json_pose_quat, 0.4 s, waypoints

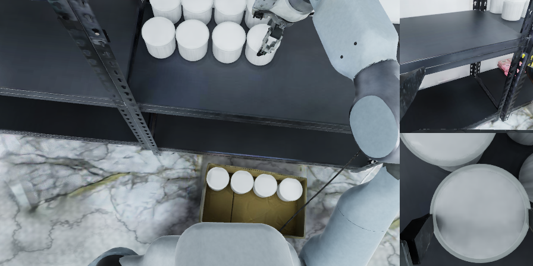R 613 -129 63, 8 23 -97, 95 -32 0, 89. L 294 575 100, 84 -48 -26, -48 -87 3, 101. Camera 93 42 887, 29 0 -96, 1 -100 0
{"right": {"position": [0.613, -0.129, 0.063], "rotation": [0.071, -0.806, -0.579, -0.099], "gripper": 0.089}, "left": {"position": [0.294, 0.575, 0.100], "rotation": [0.165, 0.770, -0.189, 0.587], "gripper": 0.101}}

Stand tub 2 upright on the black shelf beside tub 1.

{"right": {"position": [0.614, -0.129, 0.063], "rotation": [0.072, -0.807, -0.577, -0.097], "gripper": 0.048}}
